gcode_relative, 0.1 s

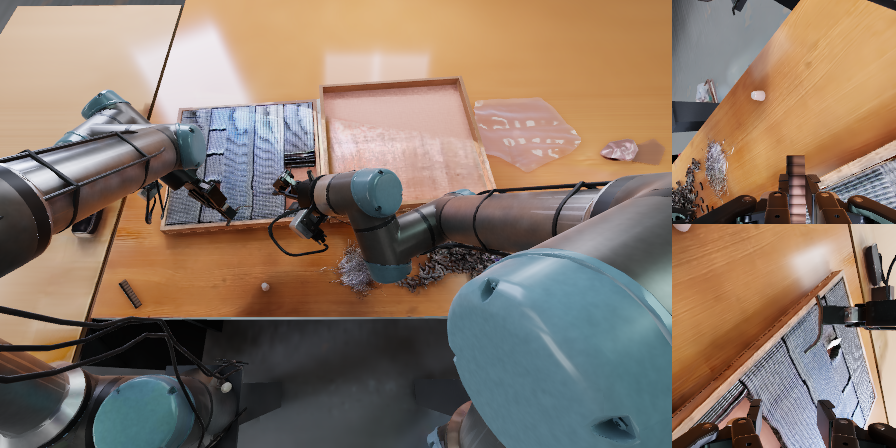R 421 142 113, 37 60 -71, 38 60 70, 48. L 402 278 84, -37 -59 -72, 37 62 -70, 17. Camera 48 24 787, 42 1 -91, -1 -100 -2

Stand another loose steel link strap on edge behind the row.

T1 G91 G1 X0.1 Y-0.3 Z-0.2 A0.0 B0.0 C0.0 S47.8
T2 G91 G1 X0.4 Y-7.3 Z0.4 A-0.3 B0.2 C0.0 S0.1
